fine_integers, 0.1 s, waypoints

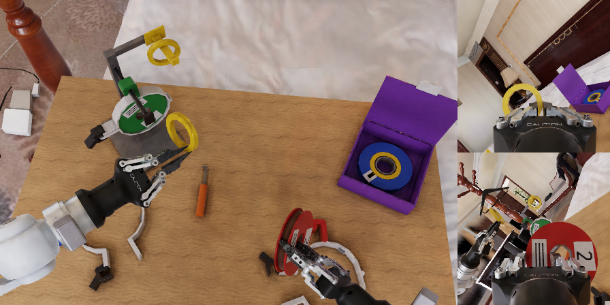R 406 -110 293, 59 80 -12, 43 -44 -79, 43. L 506 93 398, 71 -70 -2, -56 -55 -62, 10. Camera 154 -41 1076, 47 8 -88, 16 -99 0
40585,-11042,29331,-17876,-73,-9449,4289,50611,9286,39834,16425,-14461,21389,1024

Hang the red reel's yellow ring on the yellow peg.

39979,-11970,27652,-20725,-646,-9453,84,54835,9401,38172,18457,-11823,23208,0
